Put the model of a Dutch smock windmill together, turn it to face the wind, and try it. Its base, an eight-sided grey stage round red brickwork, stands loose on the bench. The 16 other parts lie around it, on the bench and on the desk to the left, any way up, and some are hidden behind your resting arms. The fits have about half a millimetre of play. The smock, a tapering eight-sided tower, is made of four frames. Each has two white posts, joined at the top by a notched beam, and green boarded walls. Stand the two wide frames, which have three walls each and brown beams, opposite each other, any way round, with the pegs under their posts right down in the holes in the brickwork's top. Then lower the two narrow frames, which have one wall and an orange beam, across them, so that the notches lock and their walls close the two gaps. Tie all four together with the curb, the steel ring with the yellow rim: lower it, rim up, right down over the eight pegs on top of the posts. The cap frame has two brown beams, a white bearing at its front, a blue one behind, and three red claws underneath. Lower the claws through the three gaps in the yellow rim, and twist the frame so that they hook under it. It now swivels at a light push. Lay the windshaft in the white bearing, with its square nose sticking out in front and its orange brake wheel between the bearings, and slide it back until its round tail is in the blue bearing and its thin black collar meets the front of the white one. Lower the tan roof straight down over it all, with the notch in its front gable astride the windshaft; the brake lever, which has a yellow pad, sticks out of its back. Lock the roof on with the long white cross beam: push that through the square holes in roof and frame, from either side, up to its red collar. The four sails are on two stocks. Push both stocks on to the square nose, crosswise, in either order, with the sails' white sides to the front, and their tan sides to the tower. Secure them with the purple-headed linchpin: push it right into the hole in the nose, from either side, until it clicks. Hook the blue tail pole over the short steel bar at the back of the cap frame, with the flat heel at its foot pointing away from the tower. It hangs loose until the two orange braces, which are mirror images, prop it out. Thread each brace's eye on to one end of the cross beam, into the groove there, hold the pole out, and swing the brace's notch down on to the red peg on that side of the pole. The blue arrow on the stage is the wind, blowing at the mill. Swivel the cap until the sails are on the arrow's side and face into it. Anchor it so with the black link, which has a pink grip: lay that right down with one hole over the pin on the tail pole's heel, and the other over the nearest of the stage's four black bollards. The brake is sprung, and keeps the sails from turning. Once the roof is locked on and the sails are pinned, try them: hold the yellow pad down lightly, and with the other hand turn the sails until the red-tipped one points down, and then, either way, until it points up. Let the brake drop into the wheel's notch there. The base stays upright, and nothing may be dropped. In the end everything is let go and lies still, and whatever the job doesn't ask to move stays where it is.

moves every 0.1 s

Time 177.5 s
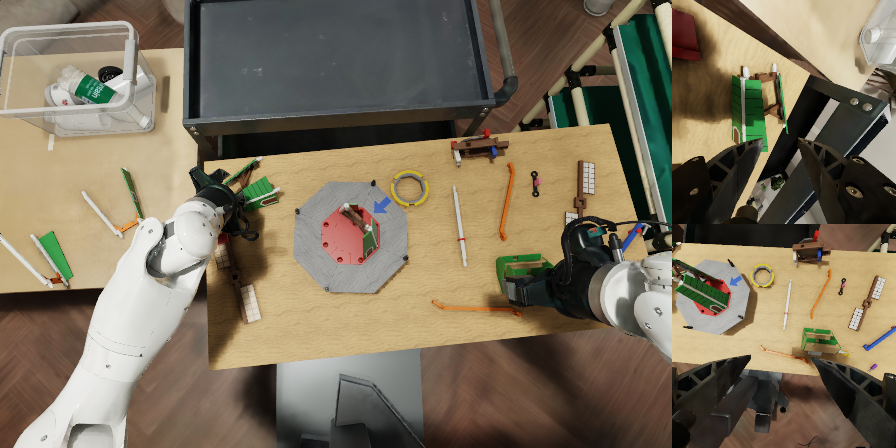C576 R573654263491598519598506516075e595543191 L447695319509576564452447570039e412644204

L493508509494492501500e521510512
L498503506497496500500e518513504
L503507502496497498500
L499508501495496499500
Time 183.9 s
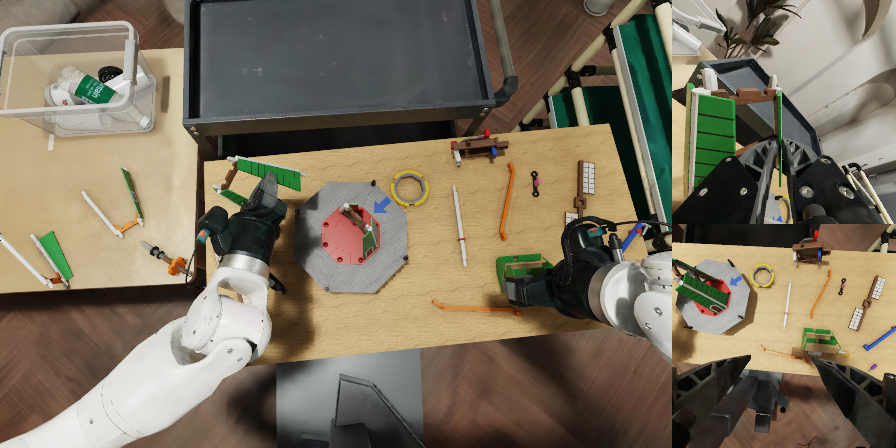C576 R573654263491598519598506516075e595543191 L472656307516526595565425509003e401636196

L517498482510511511498
L516500481510512511498
L515499482511513511498
L514503481509512512498
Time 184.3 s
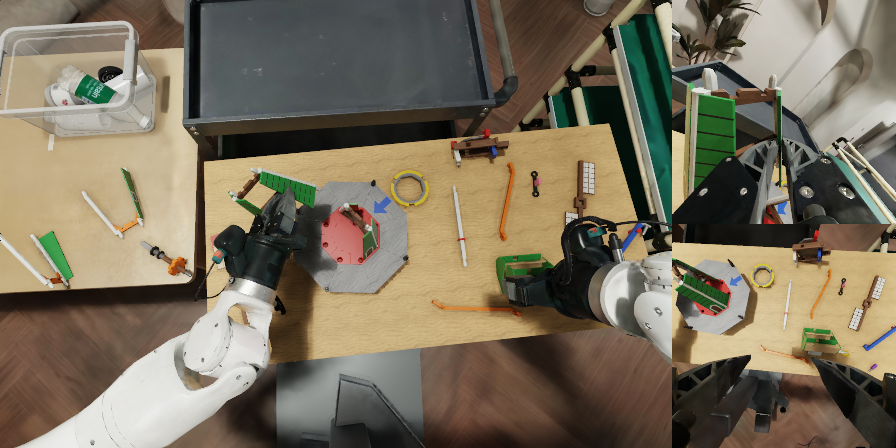C576 R573654263491598519598506516075e595543191 L480655300530515594576437486003e398635193

L513504481509512513498
L514505481509513513498
L512507481509512512498
L512508481508512512498
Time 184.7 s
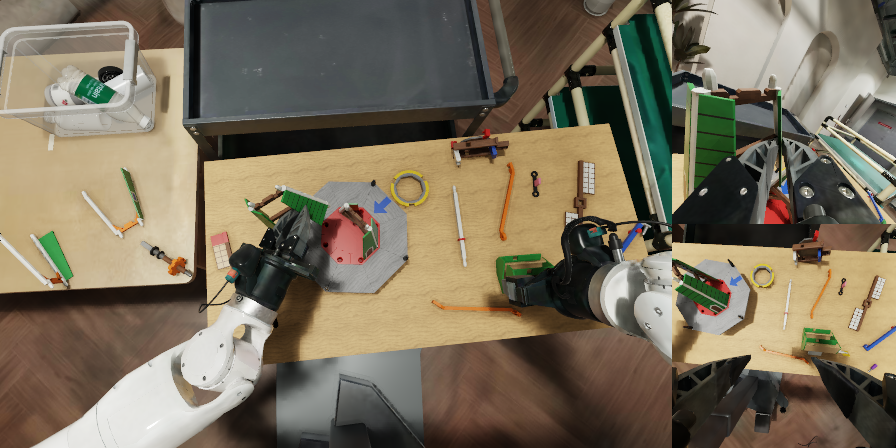C576 R573654263491598519598506516075e595543191 L487656292545509589582455463003e396632190

L512511481507513513498
L511510483508513512498
L509511484508513512498
L509512485506515511498
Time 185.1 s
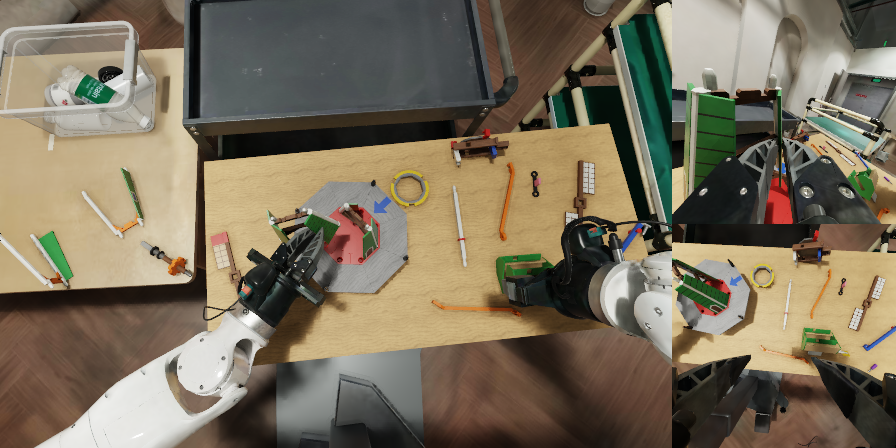C576 R573654263491598519598506516075e595543191 L493660285561509579578474442003e394629188

L509512487505516510498
L506512490504516509498e498498498
L506513491503517508498e500500500
L505515493502517506498
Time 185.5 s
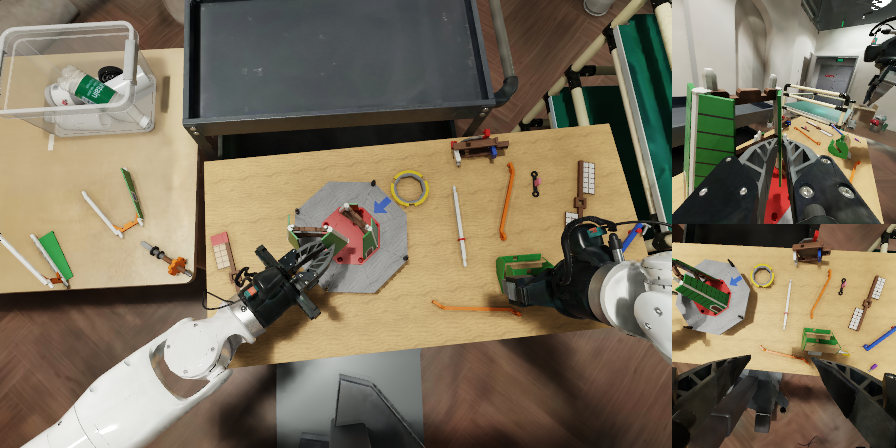C576 R573654263491598519598506516075e595543191 L497665279578514561562487423003e394628188

L505514495501518506498
L505512498499519505498
L505511500498518503498
L504511502498518502498
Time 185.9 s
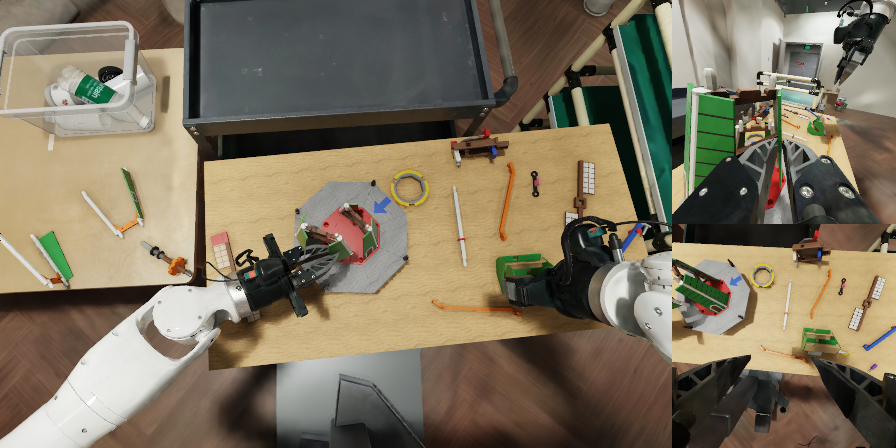C576 R573654263491598519598506516075e595543191 L499671277591520536539488409003e396629194

L505511501497519502498
L505510503497519502498
L506510503497519501498
L508511504497518501498
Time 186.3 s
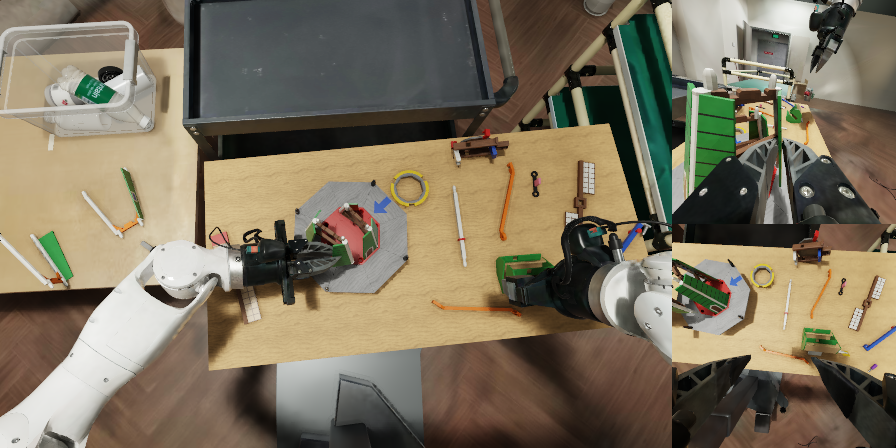C576 R573654263491598519598506516075e595543191 L500676277597524508512484402003e403632205

L509512504496518502498
L511510506498511501498
L512507508500504500498e520510513
L510507504
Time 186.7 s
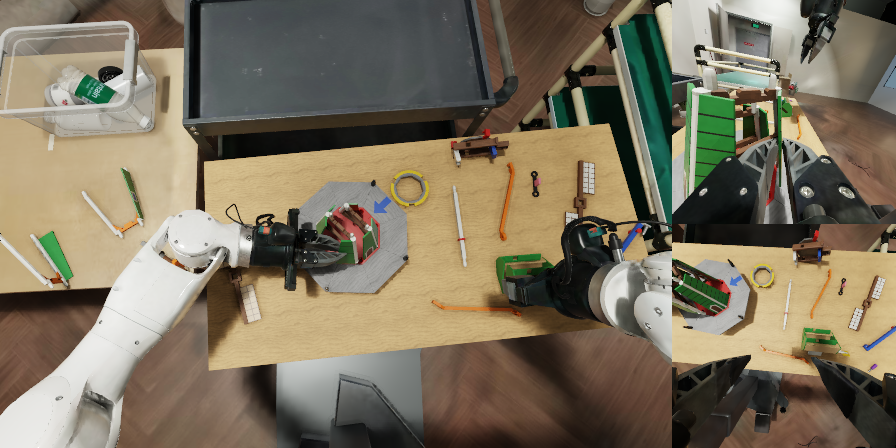C576 R573654263491598519598506516075e595543191 L503680279597525494499482402003e412635213

L507507503
L506506502499501500498
L505506502
L505505502500502500498
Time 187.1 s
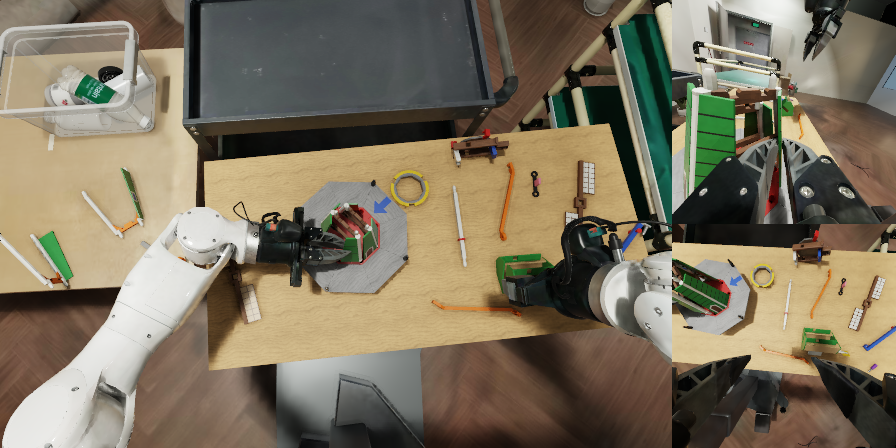C576 R573654263491598519598506516075e595543191 L505683281596525493498481402003e415637215

L505505502
L504503502
L502501500
hold
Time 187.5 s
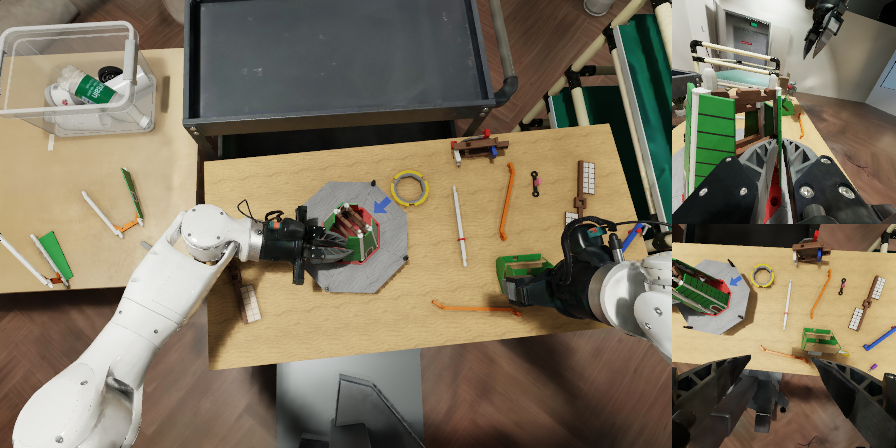C576 R573654263491598519598506516075e595543191 L506684281596525492497481402003e417638217

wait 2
L500501500499501501498
L499503500499501502498
L499505501
L500506500
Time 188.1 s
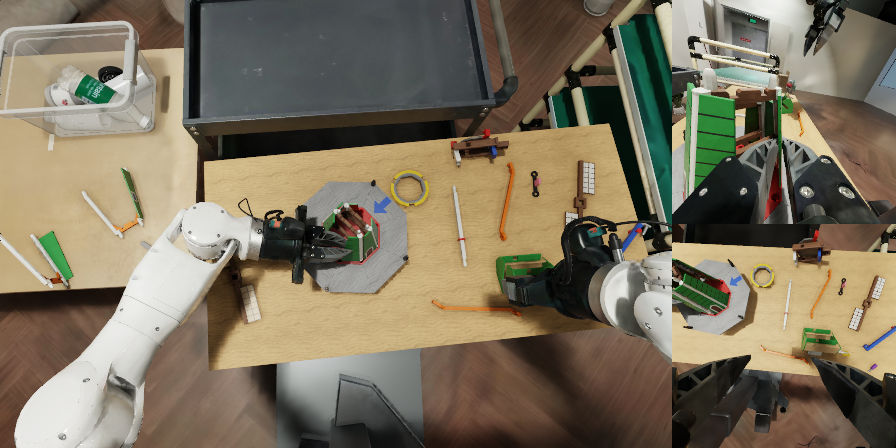C576 R573654263491598519598506516075e595543191 L505685282596527491497481402003e418638217

L500505500
L500505499
L500506499
L500508499
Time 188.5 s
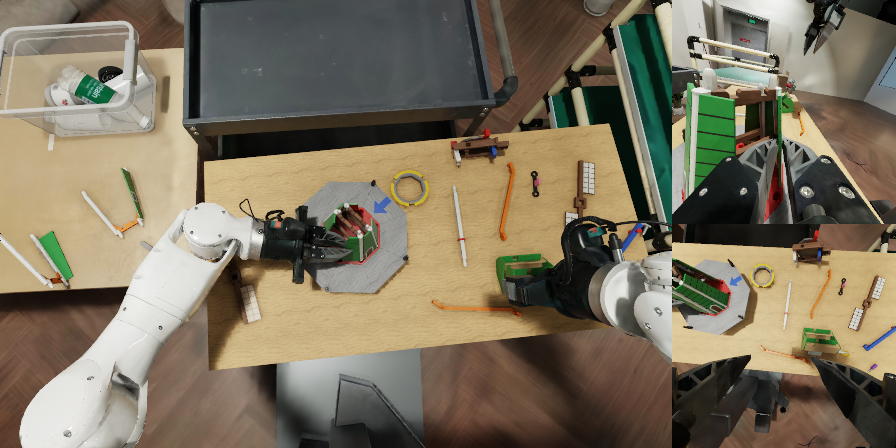C576 R573654263491598519598506516075e595543191 L506686281596526491496481402003e419638218

L500509499
L499509500
L499508500
L500506500
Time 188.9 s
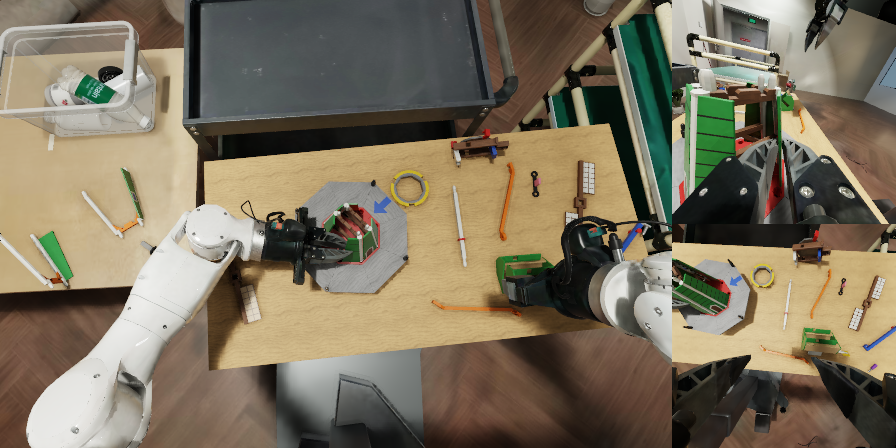C576 R573654263491598519598506516075e595543191 L506689282596527491496481402003e420639218

L500504500
L499502500
L499501499
hold
L499501500500500501498
L499501500500501502498
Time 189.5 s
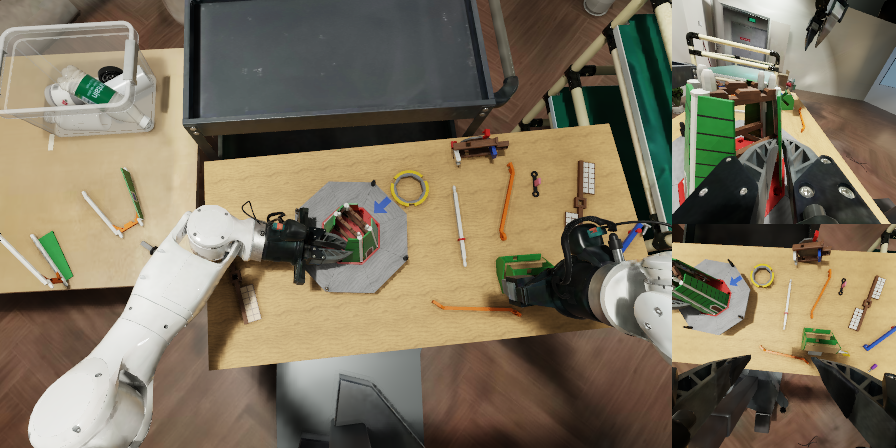C576 R573654263491598519598506516075e595543191 L506689281596527491496481402003e420639218

hold
L499502499
L498502499
L498502500
L499502499
L499502499
L499502500
L499502500
L499502499
L499502499
L499502500
hold
L499502499
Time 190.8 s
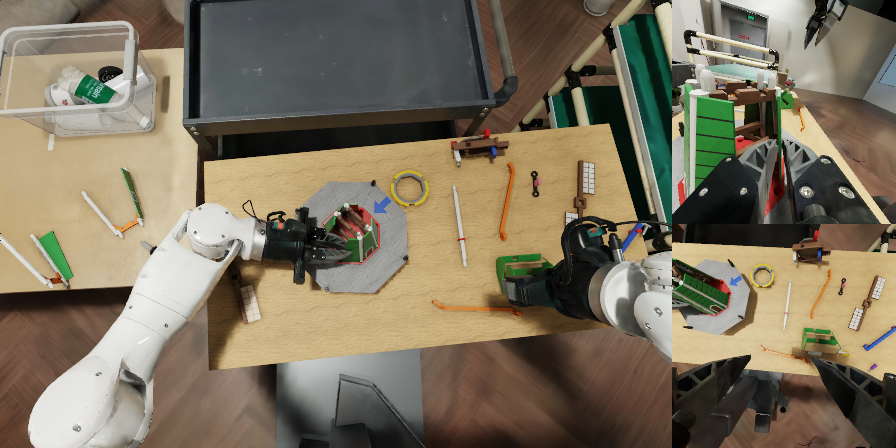C576 R573654263491598519598506516075e595543191 L506690281595528490496481402003e420639218

L499502499
L499502500
hold
L499501500
L499502500
L498502500
L498502500
L499502499
L499502500
L499501500
L498502500
L499502500
L499501499
L499502500
L499502500500500500518
L498502500500500500518
L499501499500500500511
hold
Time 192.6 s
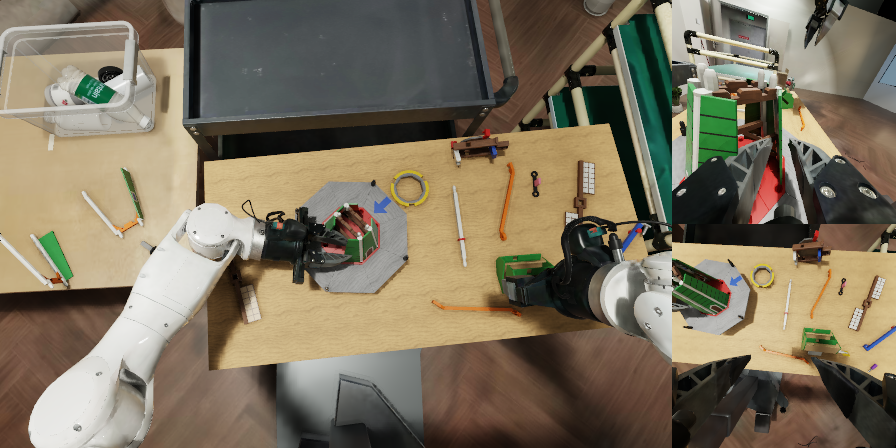C576 R573654263491598519598506516075e595543191 L505690281596528490495481402019e420639218

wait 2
L495500500
L491498501
L480495503
L471491505
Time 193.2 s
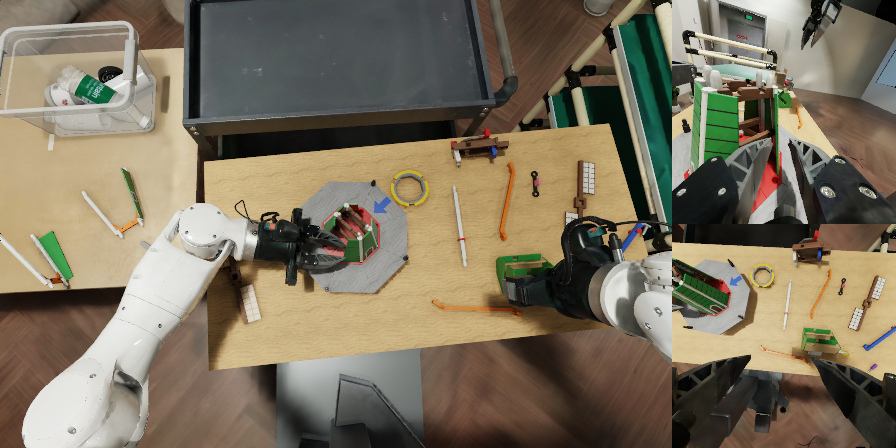C576 R573654263491598519598506516075e595543191 L501689281595528489494481402019e418638217

L465493503499495501521
L464496498498492501521
L462501491496491501511
L461504489496489502500
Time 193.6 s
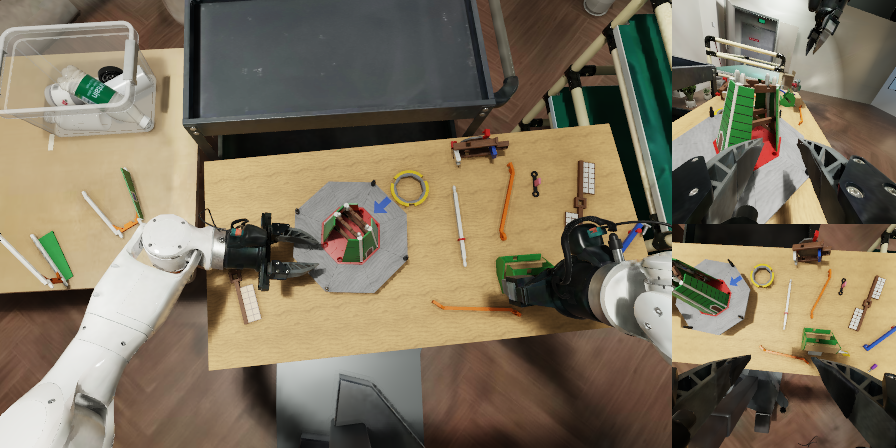C576 R573654263491598519598506516075e595543191 L488687279596528498505478403040e409635210

L461504488496489502500
L461504487495489502500
L461504489496488502500
L461504489496488502500
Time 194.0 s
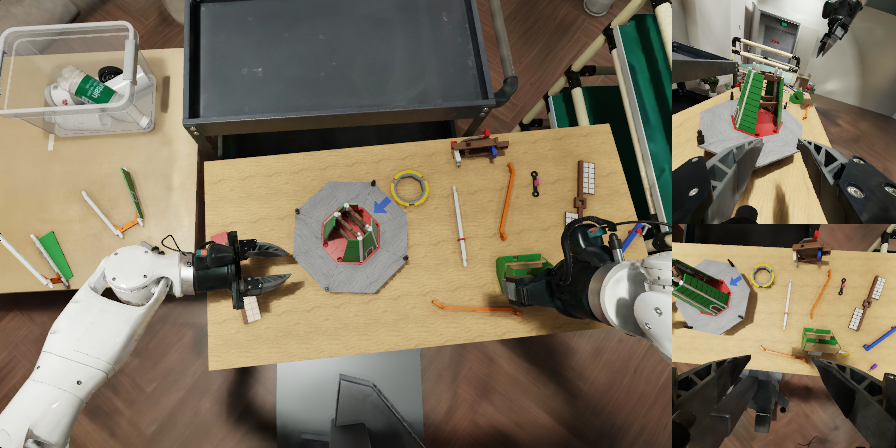C576 R573654263491598519598506516075e595543191 L474688274595530512520473406040e398630197

L460505491496488502500
L461505492497487502500
L461504494497486502500
L460505495497486501500
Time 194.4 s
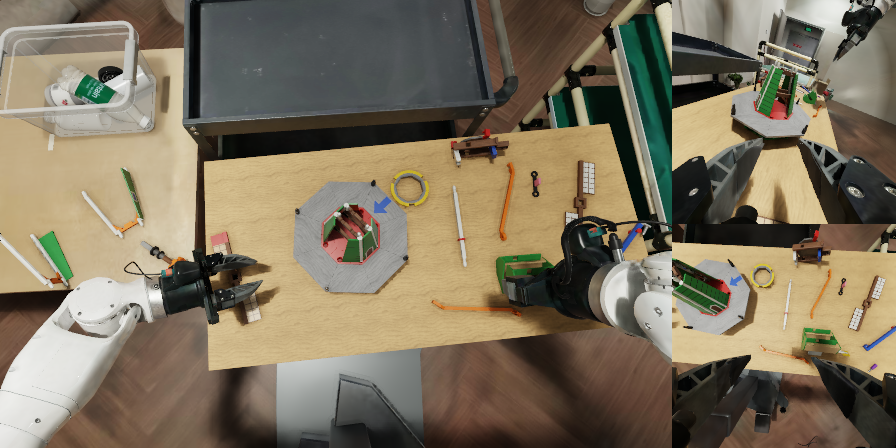C576 R573654263491598519598506516075e595543191 L459689271591531528538469413040e392624187

L460505498498486502500e490488477
L461506500498485502500
L463509499498485501500
L462509501498485502500
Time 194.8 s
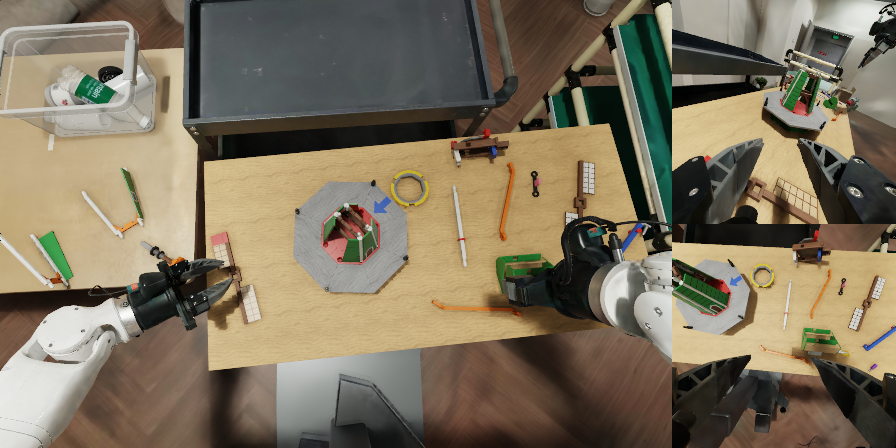C576 R573654263491598519598506516075e595543191 L444691272582533547556469423040e389619179

L463509504498484502500
L464509505499484502500
L465511506499485502500
L465511507498485502500
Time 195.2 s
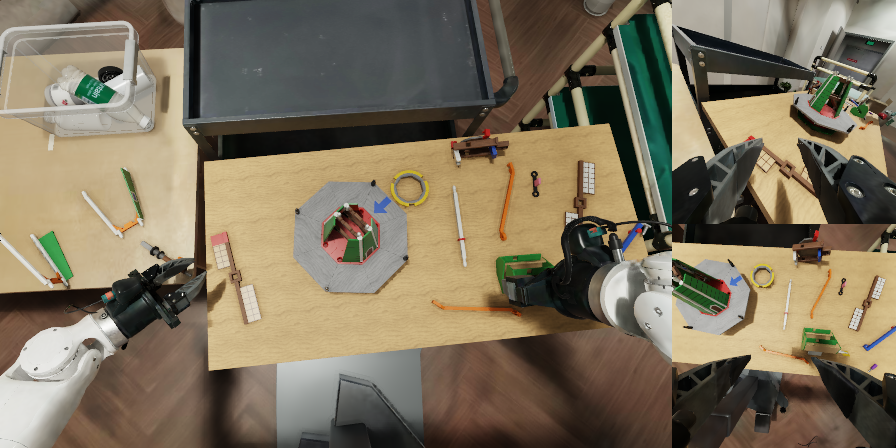C576 R573654263491598519598506516075e595543191 L429694275568535564573469439040e388616176

L465512509498484502500
L466511510499484502500
L467512512499485502500
L468512513500485502500
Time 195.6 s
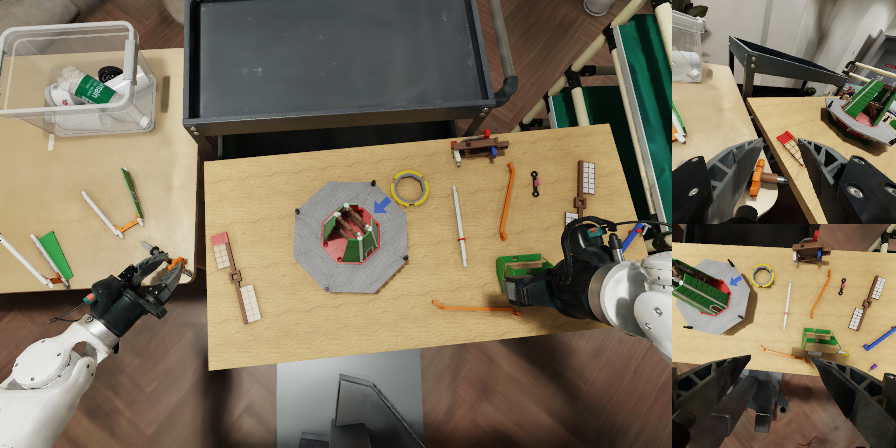C576 R573654263491598519598506516075e595543191 L415698280551538578586471458040e387616175

L469511515500485503500
L471512514500486503500
L471511516501486503500
L472512518501486504500
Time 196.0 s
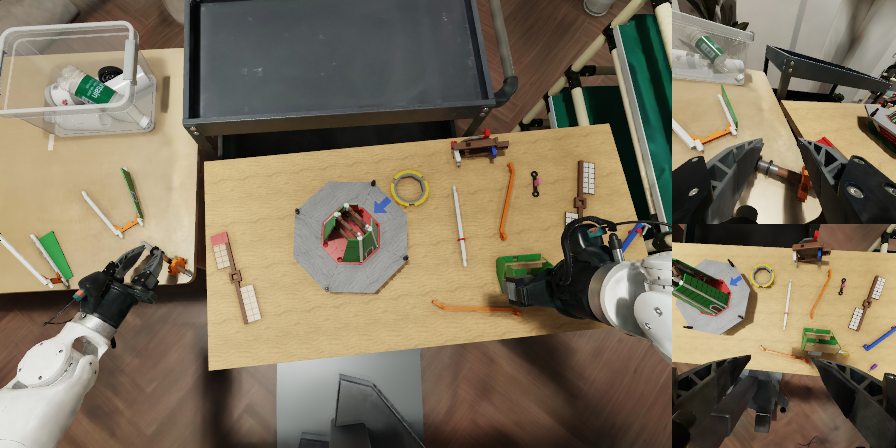C576 R573654263491598519598506516075e595543191 L401703285531539587594477477040e388618176

L476510518501487503500
L481506516501490502500
L485505513501492502500
L491503508500495501500
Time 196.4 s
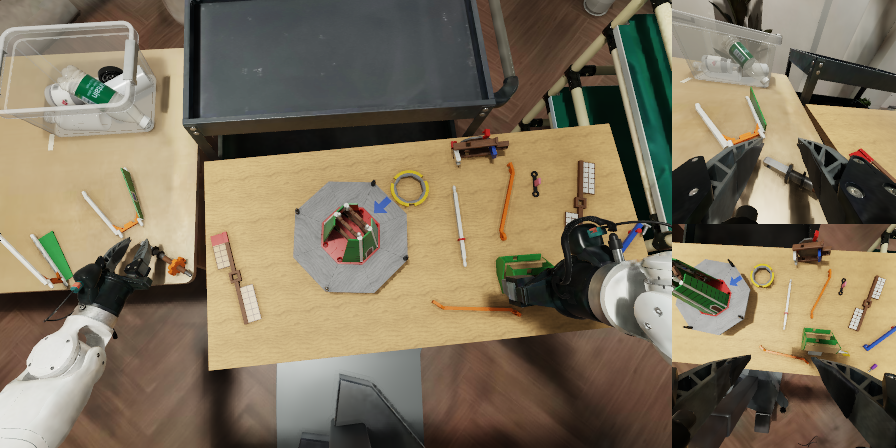C576 R573654263491598519598506516075e595543191 L393706290517540590598480490040e389622178

L494502506500496501500
L490502507501496502500
L492502507501496501500e503510499
L493502507500496501500e503509499
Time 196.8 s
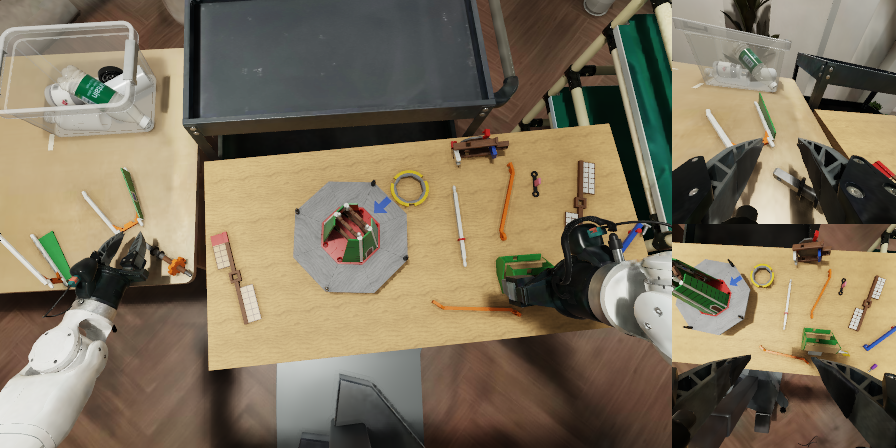C576 R573654263491598519598506516075e595543191 L390705294511539592598483495040e390625178

L495508501499497500500
L495506502500497500500
L494503504500497501500
L494502505500497501500
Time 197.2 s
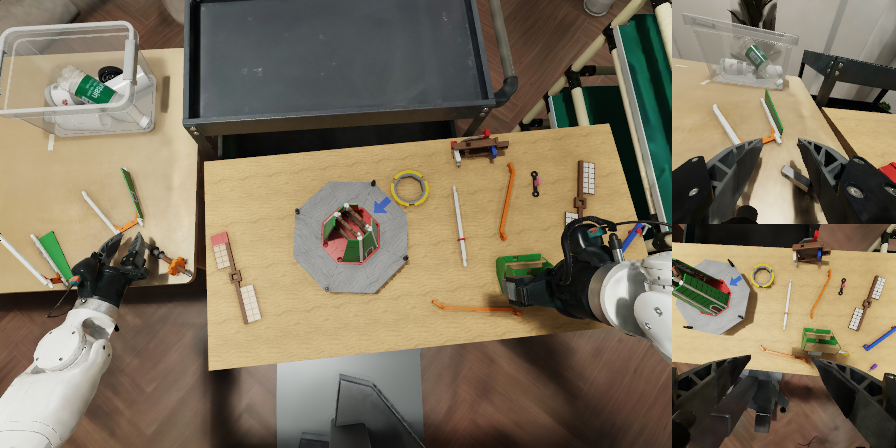C576 R573654263491598519598506516075e595543191 L387708294507539592599484500040e391626179

L496500503
hold
hold
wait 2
L502506513500500500485
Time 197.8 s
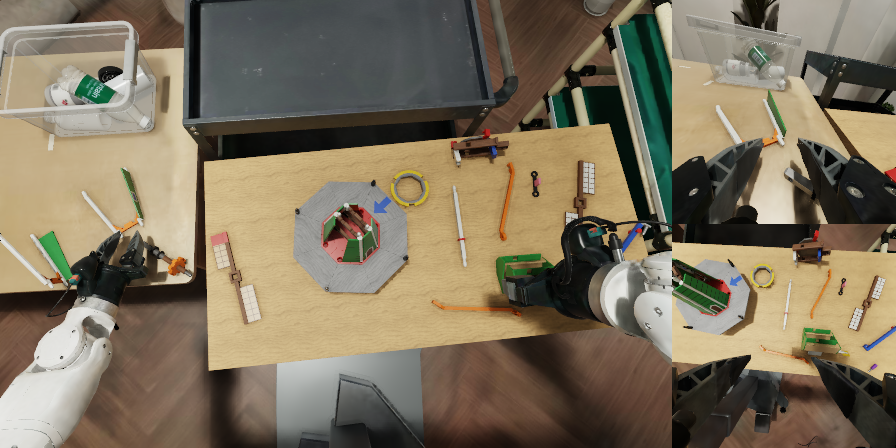C576 R573654263491598519598506516075e595543191 L386708295506540592599484501036e392628180

L504512525500500500485
L508511530501500499492
L509510529
L506507520
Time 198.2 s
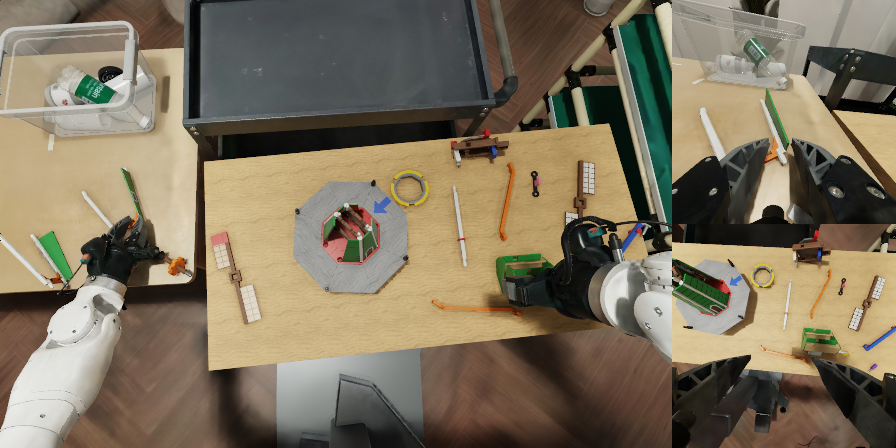C576 R573654263491598519598506516075e595543191 L387713305505539592599484501025e397635186

L505504512
L503503505
L503502502
L502502501500500500475
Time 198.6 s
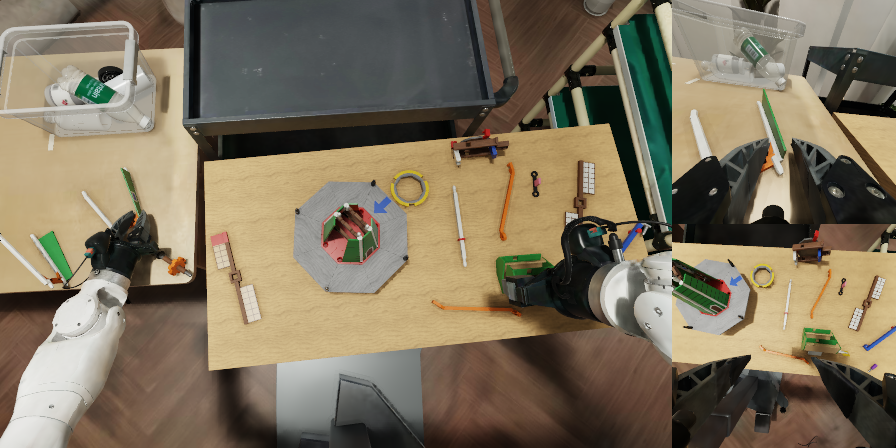C576 R573654263491598519598506516075e595543191 L388713308505539592599484501018e399637189

L501501500500500500475
L500501500500500500489
hold
hold
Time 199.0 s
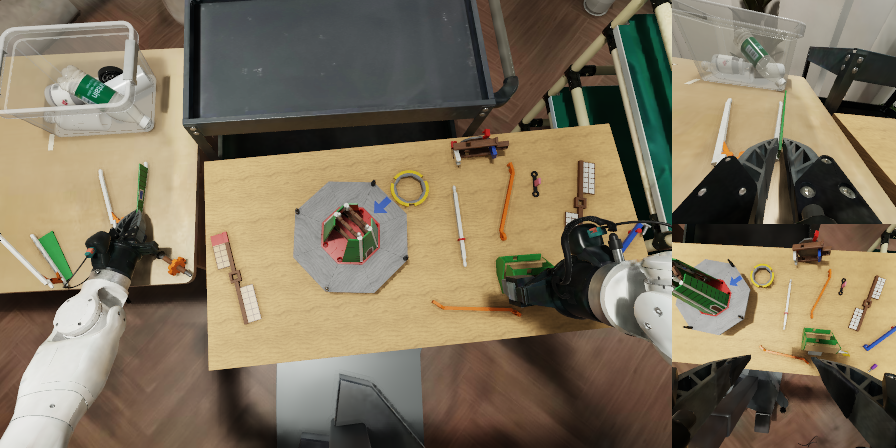C576 R573654263491598519598506516075e595543191 L388713308505538592599484501004e398637188

hold
L501490499
L501479499
L498471500
L495470500
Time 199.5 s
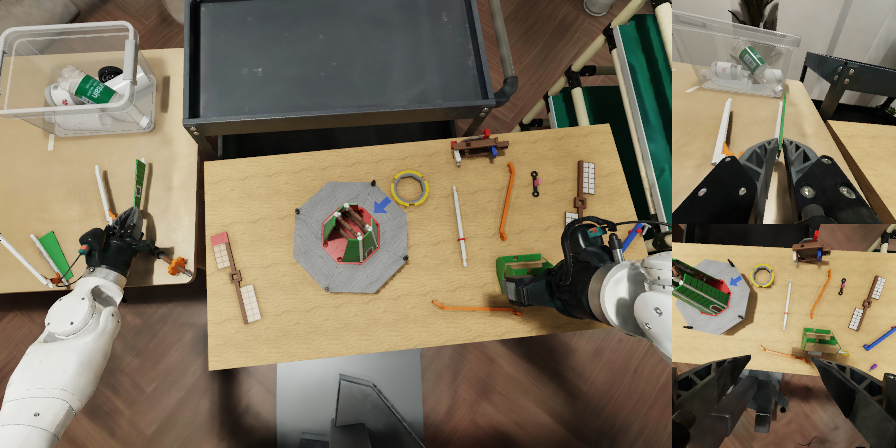C576 R573654263491598519598506516075e595543191 L389706308506539592599483501004e395633186

L496481499
L496492499
L498499499
hold
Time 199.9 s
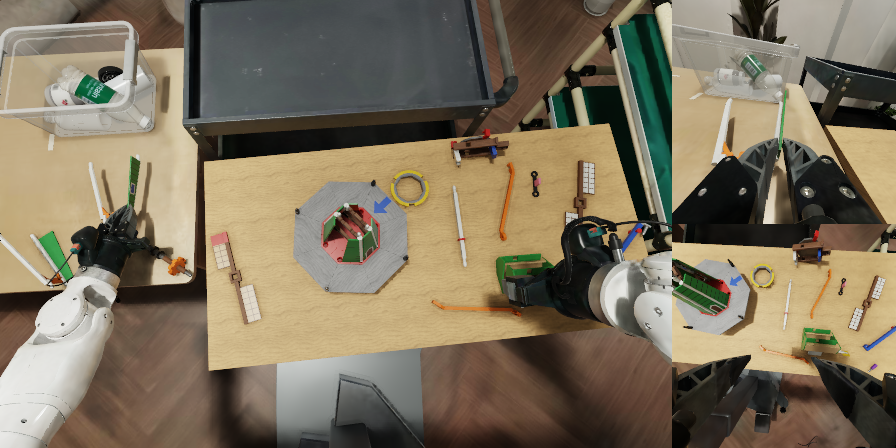C576 R573654263491598519598506516075e595544191 L388702308506539592599484501004e394630185

hold
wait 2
R500503506500498501470 L506497499498503503497
R501506511499496502470 L512494498497506506497
R502510518499494503482 L520488497496510510497
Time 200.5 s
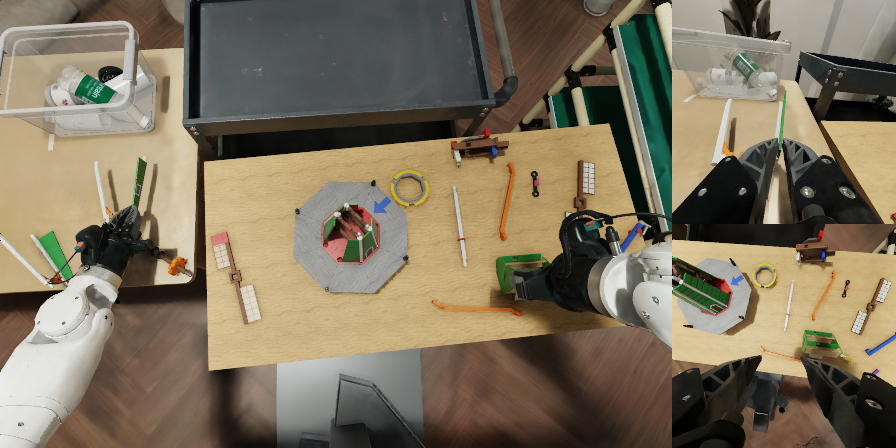C576 R573656266488598518598508521047e597546194 L392702307509543590599490495004e393628184

R503513524499493504500 L524486496495512513497
R504514525498492504500e504516528 L526483497495513513497
R504513525498492504500e500515528 L525484496495513513497
R505513525498492504500 L525483496496513513497
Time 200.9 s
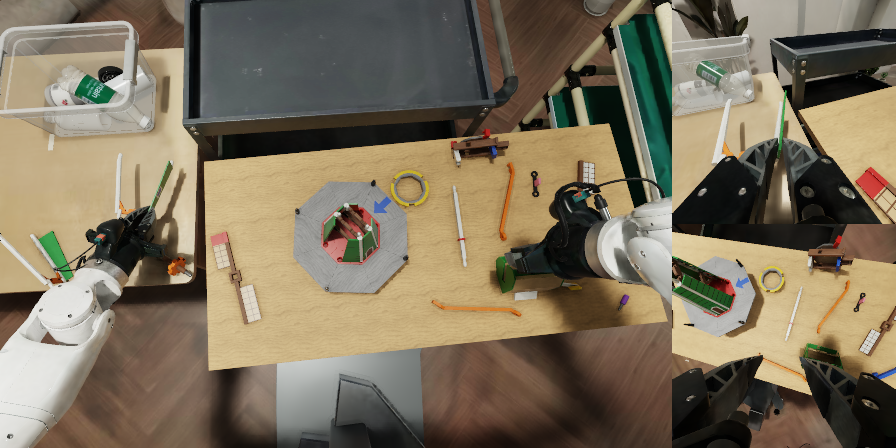C576 R574662276480597513593515532045e599552205 L404697305516554583597507476004e390622183

R504513525498493504500 L526483496495513513497
R503508515499496502500 L526484497495513513497
R501502505 L527483498496513513497
Re490493503 L528484497495513513497
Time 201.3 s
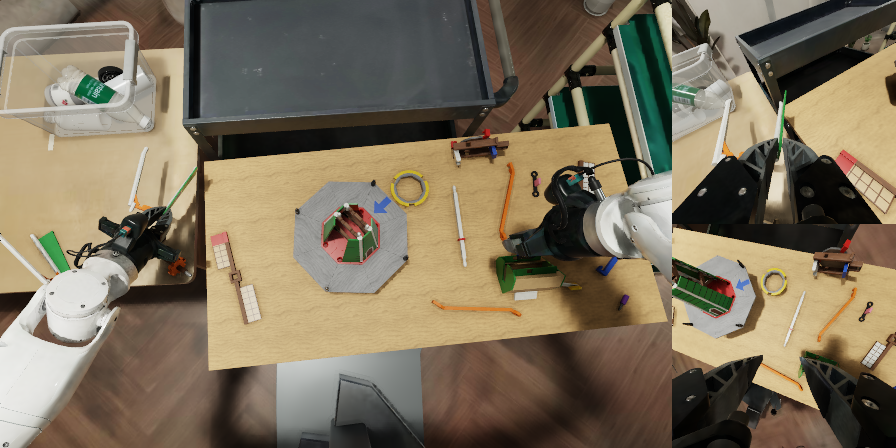C576 R574664281477597510591518537045e599557211 L414692303519565574588522458004e389618184

Re488492504 L529483497495513512497
R502500500 L529483497496513512497
L530484497495514513497
L531485497495514512497
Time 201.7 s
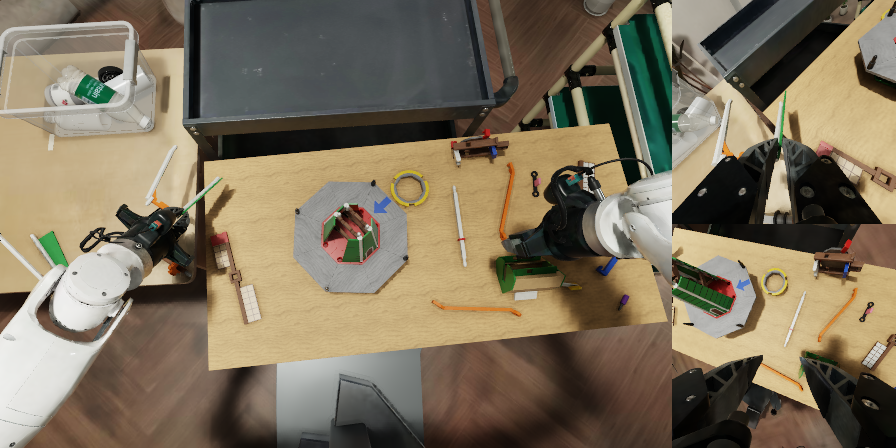C576 R574664281477597510591518537045e596555212 L425686301518576563572533439004e390617187

L532483499496513511497
Re493495502 L532484498495513512497
Re491495503 L533483499496514512497
L533482499496514512497
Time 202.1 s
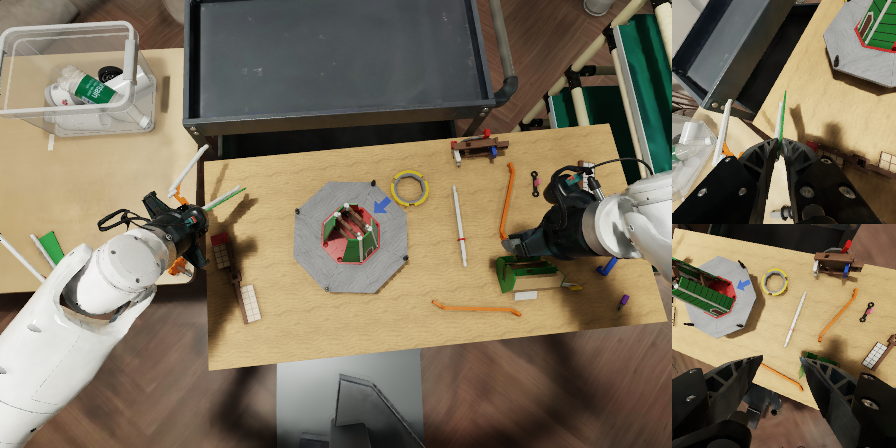C576 R574664281477597510591518537045e594554212 L436682299514584552553538424004e392616195

L532482498495514512497
L533481499496514512497
L533481500496514512497
L533482499496514512497
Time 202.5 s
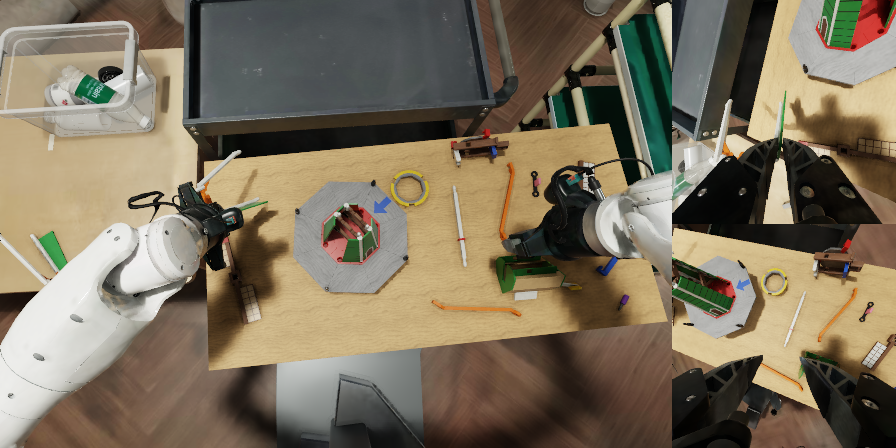C576 R574664281477597510591518537045e594554212 L447677296507591541530537412004e396613206

L532481500496514513497
Re494496502 L532481500496514513497
Re493496502 L532480501496514512497e525484532
L532481500496514513497e527482531
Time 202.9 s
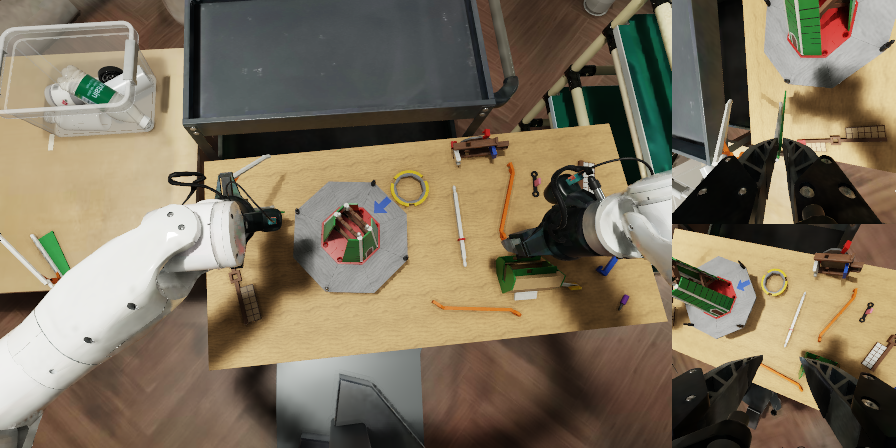C576 R574664281477597510591518537045e592553213 L458671295497595532506532406004e404606218

L532484498495514513497
L533482498495514513497
L532481500496514513497
L532483499496515513497
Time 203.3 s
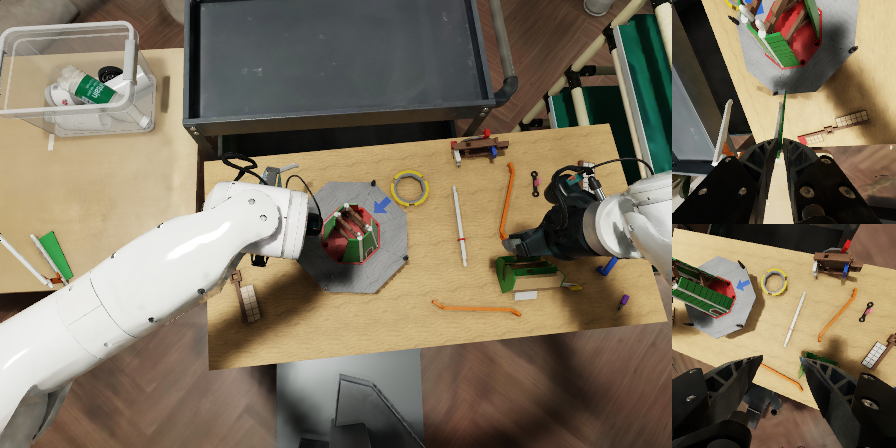C576 R574664281477597510591518537045e592553213 L470665293484596525482522404004e417596229

L532483498496514513497e543464520
L532484497495514514497e547462517
L532479500496515514497
L532482497496514514497
